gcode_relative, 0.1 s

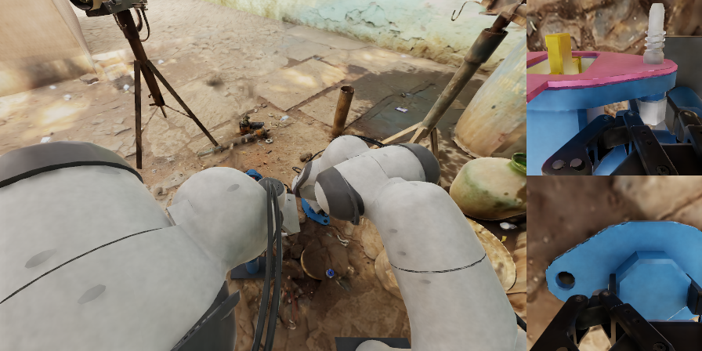R 601 -272 19, 1 -1 -100, 87 49 0, 64. L 387 -14 173, 6 3 -100, -100 -4 -6, 29. Camera 60 -12 919, 64 1 -76, 1 -100 -1

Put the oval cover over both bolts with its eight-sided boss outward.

T1 G91 G1 X-0.8 Y0.2 Z0.2 A0.0 B-0.1 C-0.2 S23.6
T2 G91 G1 X0.0 Y0.0 Z0.0 A0.0 B0.0 C0.0 S0.0
